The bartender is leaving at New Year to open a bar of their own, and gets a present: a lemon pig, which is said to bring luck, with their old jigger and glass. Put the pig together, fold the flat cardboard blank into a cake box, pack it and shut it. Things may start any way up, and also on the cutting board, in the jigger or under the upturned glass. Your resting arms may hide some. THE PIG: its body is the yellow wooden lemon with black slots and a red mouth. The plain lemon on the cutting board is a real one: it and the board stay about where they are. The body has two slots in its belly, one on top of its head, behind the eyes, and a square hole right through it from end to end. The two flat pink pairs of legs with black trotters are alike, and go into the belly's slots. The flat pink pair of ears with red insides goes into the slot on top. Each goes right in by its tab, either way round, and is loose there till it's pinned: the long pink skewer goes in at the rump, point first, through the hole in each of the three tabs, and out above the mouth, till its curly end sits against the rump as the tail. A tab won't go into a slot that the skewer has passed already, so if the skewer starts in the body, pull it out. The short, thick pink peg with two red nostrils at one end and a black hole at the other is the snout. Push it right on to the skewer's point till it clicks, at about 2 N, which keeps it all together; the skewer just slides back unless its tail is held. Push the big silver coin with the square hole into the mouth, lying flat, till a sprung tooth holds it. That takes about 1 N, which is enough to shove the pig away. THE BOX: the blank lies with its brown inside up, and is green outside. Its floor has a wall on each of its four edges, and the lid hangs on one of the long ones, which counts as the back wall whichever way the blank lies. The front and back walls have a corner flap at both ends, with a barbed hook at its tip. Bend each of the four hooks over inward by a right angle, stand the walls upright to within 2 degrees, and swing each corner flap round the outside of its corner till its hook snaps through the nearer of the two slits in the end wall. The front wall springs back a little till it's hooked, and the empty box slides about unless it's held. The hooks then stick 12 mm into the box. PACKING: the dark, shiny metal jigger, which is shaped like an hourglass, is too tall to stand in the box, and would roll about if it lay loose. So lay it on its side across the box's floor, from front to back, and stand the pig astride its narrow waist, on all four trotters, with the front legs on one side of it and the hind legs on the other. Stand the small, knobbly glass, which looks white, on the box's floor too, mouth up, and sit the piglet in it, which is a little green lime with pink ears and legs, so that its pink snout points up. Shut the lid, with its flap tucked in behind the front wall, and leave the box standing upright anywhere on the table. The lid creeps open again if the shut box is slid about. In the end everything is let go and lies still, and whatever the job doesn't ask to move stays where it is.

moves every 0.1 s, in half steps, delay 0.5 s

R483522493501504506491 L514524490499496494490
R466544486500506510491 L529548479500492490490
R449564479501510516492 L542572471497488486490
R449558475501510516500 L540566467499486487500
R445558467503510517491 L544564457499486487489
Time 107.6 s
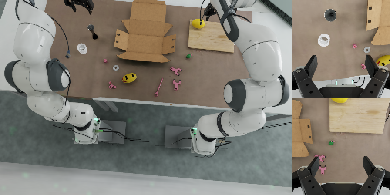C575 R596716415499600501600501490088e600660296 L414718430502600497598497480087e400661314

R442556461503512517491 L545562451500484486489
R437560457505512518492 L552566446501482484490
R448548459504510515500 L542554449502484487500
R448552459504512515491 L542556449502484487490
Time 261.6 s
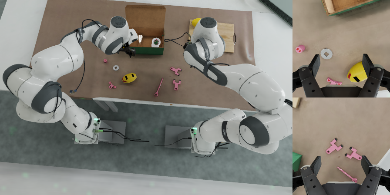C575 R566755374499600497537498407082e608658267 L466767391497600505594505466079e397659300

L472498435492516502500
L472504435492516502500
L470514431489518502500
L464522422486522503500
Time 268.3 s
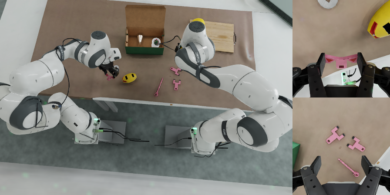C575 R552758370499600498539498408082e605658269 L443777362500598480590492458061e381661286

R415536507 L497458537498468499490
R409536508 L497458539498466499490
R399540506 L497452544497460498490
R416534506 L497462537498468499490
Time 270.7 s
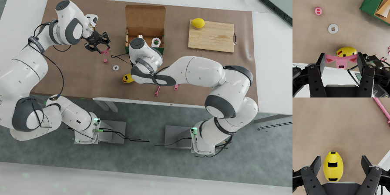C575 R488779362499600496538497407082e577665299 L441744389532594494587473540061e381662280

R489516512 L499450558498456496490
R491514506 L503472541498470499490
R492510502 L507490529497482501490
R496520499 L508500520498488503490
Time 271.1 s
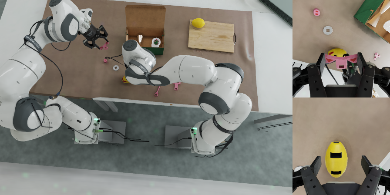C575 R480782362499600496538497407082e572668303 L440737394537593499578470555061e381662280

R498528499 L508502520498492503490
R501528498 L506504519497492505490
R502530497 L506504519497492505490
R503528495 L506504519498494503490
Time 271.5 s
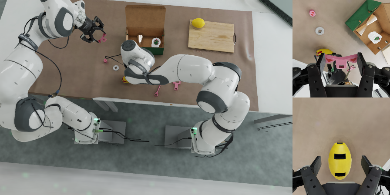C575 R479783364500600497536498407082e571669304 L438729400540591506565467568061e382662279

R506524495 L505506518
R506520495 L501506516
R508518496 L502506511
R511518495 L501502506
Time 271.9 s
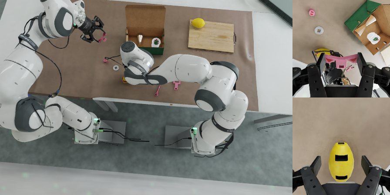C575 R478787364500600497536498407082e569671306 L439729400540591506564467570061e382662279

R511518495
R511514495 L499496497
R512510493 L499496494
R513504495 L499498494
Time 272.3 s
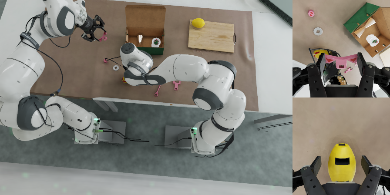C575 R477791364499600497536497407082e568672308 L439729402539592507563468571061e384661281

R513500495 L500498493
R513500495 L500498493
R513500495 L500498493
R513500495 L500498493
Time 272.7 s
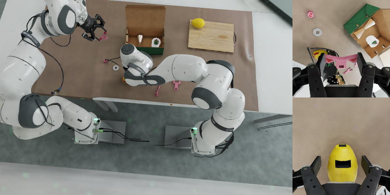C575 R477793364499600497536497407082e567673308 L439730403539592506563469572061e385661282

R512498496 L500498493
R511494498 L499498494
R509490497 L497500493
R508490498 L497500493
R506492499 L499502494
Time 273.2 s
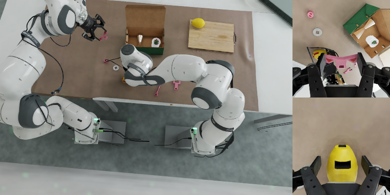C575 R477794364499600497536497407082e567673309 L440730403539592506562469572061e385661282

R503496499 L499502494
L498504496
L498504496
R498504499 L499504497
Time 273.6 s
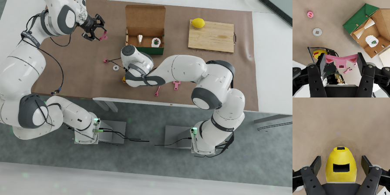C575 R478794363500600497536498407082e567673308 L440729403539592507562468571061e385661282

R497504501
R497502501
R497502501
R497502501
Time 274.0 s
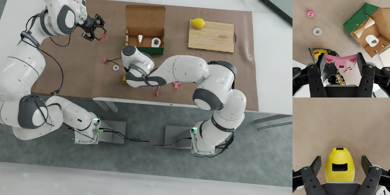C575 R479793363500600498536498407082e568672307 L440729402539592506563469571061e384661281

R497502501
R497502501
R494502501
R492504502
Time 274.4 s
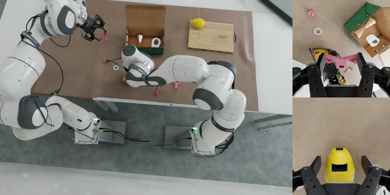C575 R479793363500600498536498407082e568672307 L439729402539592506563469571061e384661281

R492504502
R492504502
R491504503499500502460
R492504504499500502460
R492502504499500502460
R492502504499500502460
R493502503499500502460
R493502503499500502460
R494502501500500500460
R497502501
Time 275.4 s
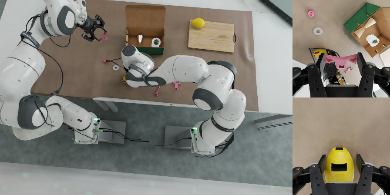C575 R479793363500600498537498407060e568672307 L439729402539592506563469571061e384661281

hold
hold
hold
hold
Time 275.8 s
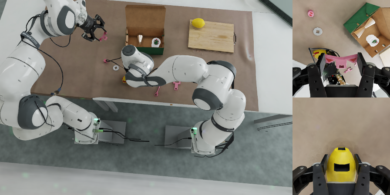C575 R478793363499600498536498407056e568672307 L439729402539592506563468571061e384661281

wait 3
R499472497
R499442497
R501442498
R527432511503506514490
R553426522508512527490
R561436520509510526490
R586434523514512529490
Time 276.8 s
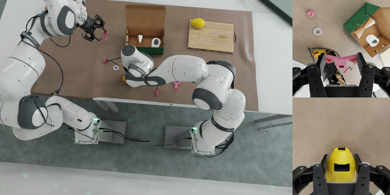C575 R478793364499600498537498407056e568672307 L439729402539592506563468571061e384661281

R594432518515514535490
R581442509514510529490
R591440512516512530490
R593436513518514534490
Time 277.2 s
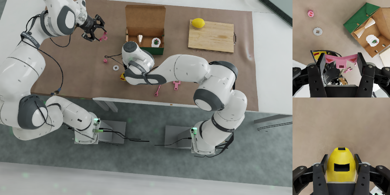C575 R476788367492600499533501406056e570670306 L439729402539592506563468571061e384661281

R579446508516510526490
R589444512518512527490
R589438515517514531490
R575446510516510526490
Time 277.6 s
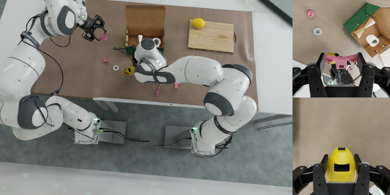C575 R484781372476597504526511404056e578665299 L439729402539592506563468571061e384661281

R585444514518512527490
R585438514519514532490
R570446507516510526490
R568446503515508525490 L529498503
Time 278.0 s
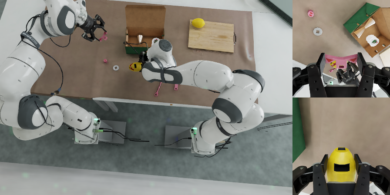C575 R491775376460591512516520403056e585661292 L439729402539592506563468571061e384661281

R562446501513510523490 L559496506
R561442503515510527490 L586494508
R553452497513508521490 L578496510
R553450497514508522490 L585496514
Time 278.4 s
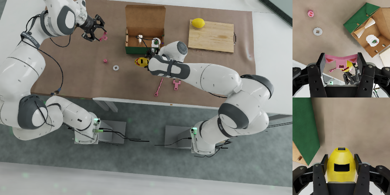C575 R500770381447582521505528404056e589659287 L439729402539592506563468571061e384661281

R553448497512508525490 L591492519494496501490
R556444499514508529490 L603488522494496501490
R546450493511504522490 L585488521494496501490
R548446494512504525490 L589490522494496501490
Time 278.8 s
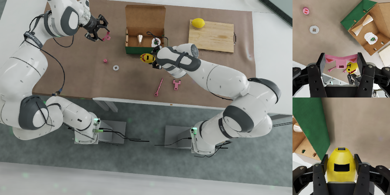C575 R507765385439574528496532405056e594658284 L445729402539592507564467570061e385661282

R548442494512506528490 L594488523496494499490
R554438498515508532490 L605486523496494499490
R547446496514506526490 L589488519
R551444496514506529490 L591490519
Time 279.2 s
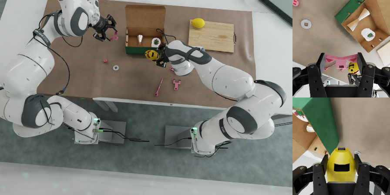C575 R514762389433566535487536408056e597658282 L456728402539592507564467569061e388660285

R550440498514506529490 L596490522
R556438499516508533490 L606488522
R548444497514506526490 L591490519
R549444495515508527490 L594490518
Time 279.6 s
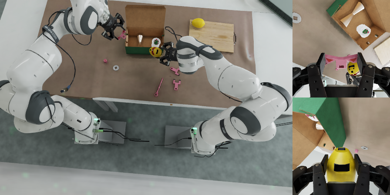C575 R519758392428556541478538410056e600658280 L468727403539592508564467570061e392659289

R551440496516508530490 L597490520
R554436498518510534490 L609488521
R548444494515508527490 L591490519
R551444493515508527490 L596492519
